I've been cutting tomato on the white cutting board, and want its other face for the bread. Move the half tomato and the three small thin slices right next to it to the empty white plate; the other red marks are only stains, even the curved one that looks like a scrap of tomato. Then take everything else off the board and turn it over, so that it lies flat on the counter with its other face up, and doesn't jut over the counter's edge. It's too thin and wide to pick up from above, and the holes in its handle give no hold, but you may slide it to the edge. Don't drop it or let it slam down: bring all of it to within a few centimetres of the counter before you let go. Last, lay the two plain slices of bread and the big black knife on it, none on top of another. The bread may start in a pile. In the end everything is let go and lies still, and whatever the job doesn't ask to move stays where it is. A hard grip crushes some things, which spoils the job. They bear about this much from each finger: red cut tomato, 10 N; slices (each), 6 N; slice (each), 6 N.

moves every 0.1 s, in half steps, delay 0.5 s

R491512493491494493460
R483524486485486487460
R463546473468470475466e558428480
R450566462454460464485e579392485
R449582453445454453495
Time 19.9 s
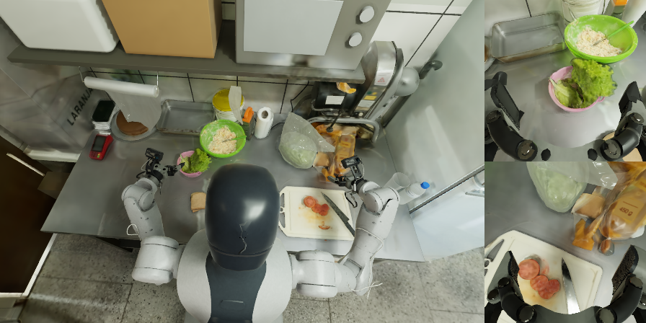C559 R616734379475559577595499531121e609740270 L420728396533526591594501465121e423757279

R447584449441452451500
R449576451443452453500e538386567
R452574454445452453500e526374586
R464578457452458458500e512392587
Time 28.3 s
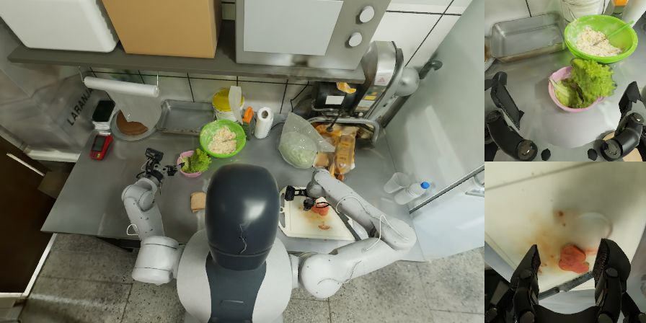C559 R588777356501600500526499596070e625689292 L420728396533526591594501465121e423757279

hold
hold
hold
R500512498500502502500
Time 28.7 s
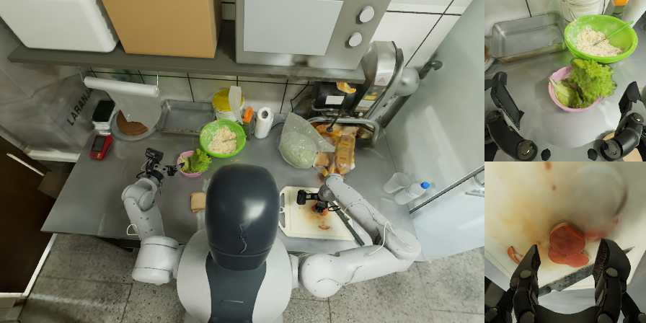C559 R601783354501600500524499597070e627691285 L420728396533526591594501465121e423757279

R500522498500504502500
R502524498
R500520498498504500500
R500512500498502500495
R498504500498500500495
R498500500500500500495
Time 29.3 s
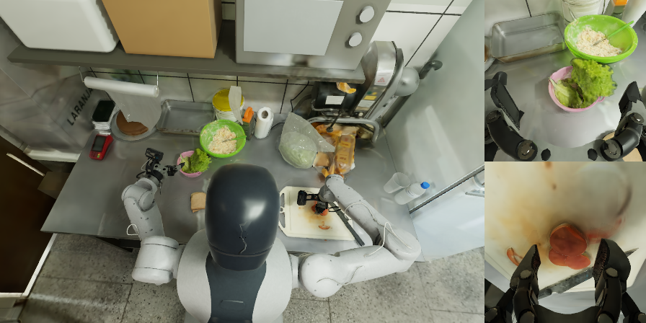C559 R601784354500600501525499597070e627692285 L420728396533526591594501465121e423757279

R500500500500500500495
R500500500500500500495
R500500500500500500495
R500500500500500500495
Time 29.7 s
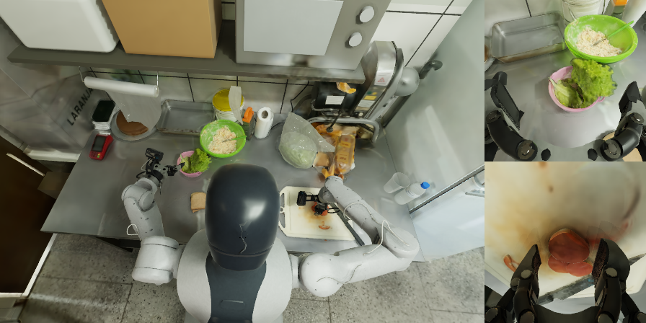C559 R601787353500600500527500596067e627692286 L420728396533526591594501465121e423757279

R500500500500500500495
R500500500500500500495
R500500500500500500495
R500500500500500500495
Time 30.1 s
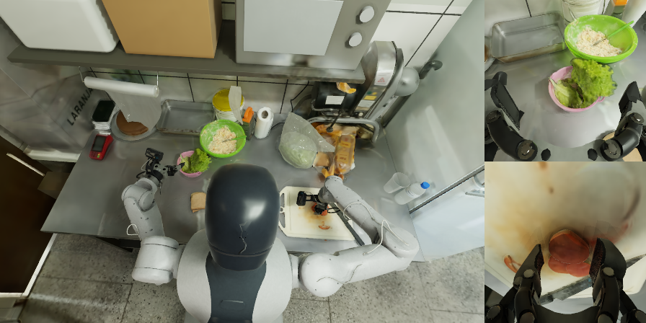C559 R601787353500600500527500596060e627692286 L420728396533526591594501465121e423757279

R500500500500500500495
hold
hold
hold
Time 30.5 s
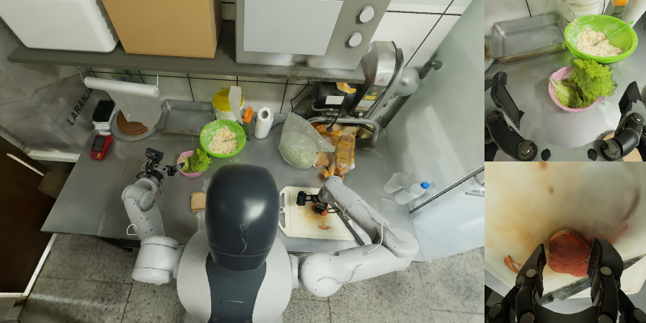C559 R601787353500600500527500596054e627692286 L420728396533526591594501465121e423757279

hold
hold
hold
hold
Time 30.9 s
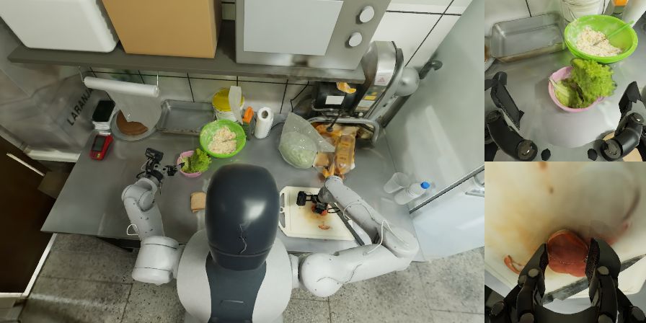C559 R601787353500600500527500596049e627692286 L420728396533526591594501465121e423757279

hold
hold
R500500500500500500504
hold
R500500500500500500495
R500500500500500500493
R500500500500500500495
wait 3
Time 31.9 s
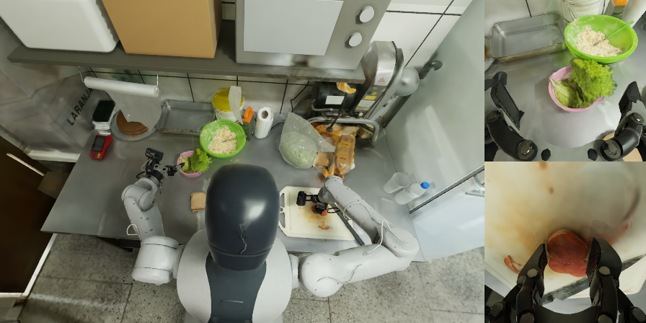C559 R601787353500600500527500596051e627692286 L420728396533526591594501465121e423757279

R500486500
R500472500
R498464504
R499462506
R500476504
R500490504
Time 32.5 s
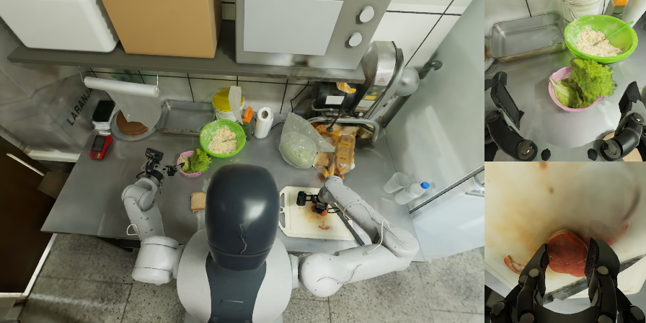C559 R601787353500600499527501596047e627692286 L420728396533526591594501465121e423757279

hold
hold
hold
hold
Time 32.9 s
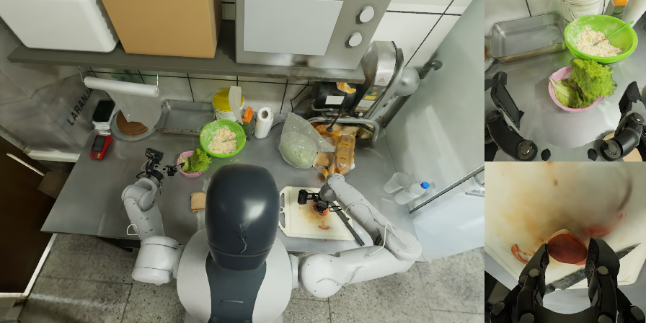C559 R601781353500600499527501596047e627691285 L420728396533526591594501465121e423757279

R482494506
R465492509
R425488519500502500500
R396484526
R376482530500500500500
R372484530500500500500
R368490530500500500500
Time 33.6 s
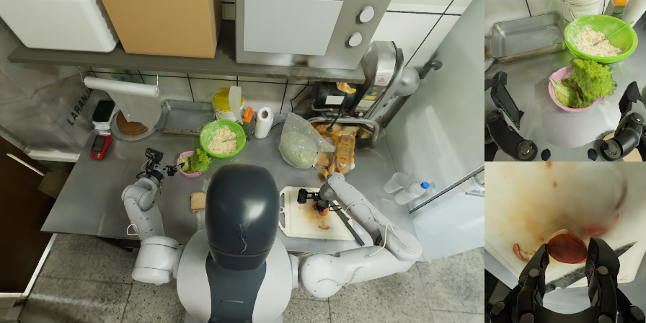C559 R600780354500600499528501596047e627691286 L420728396533526591594501465121e423757279

R368492530500500500500e442504592
R368496530500500498500e432508591
R366498529500502500500
R366498527
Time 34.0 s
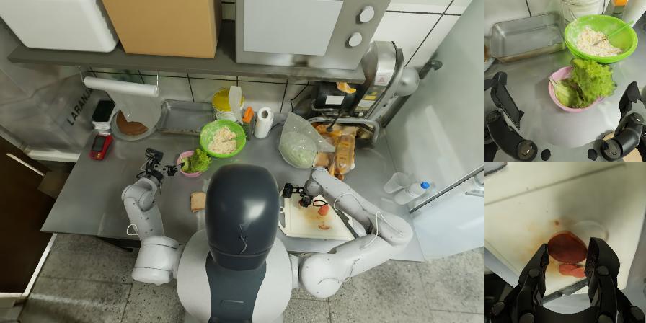C559 R580777359499600500532501595047e622689298 L420728396533526591594501465121e423757279

R368496528500502500500
R368498528
R366498529500502500500
R366504527
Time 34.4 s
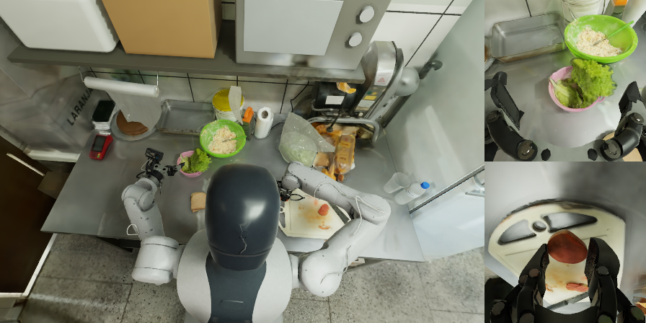C559 R554775365500600500535500594047e610688316 L420728396533526591594501465121e423757279

R366508527500502500500
R381530521498504500500e383514533
R395548518e388522523
R435558512
